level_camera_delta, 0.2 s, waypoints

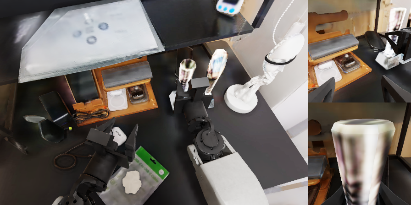R 93 445 351, -17 5 98, 99 1 17, 37. L -76 439 202, 34 12 93, 94 0 -34, 62. Camera 562, 0 85 53, 100 0 0

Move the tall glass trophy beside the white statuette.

R501507501498501499463 L500500500500500500501
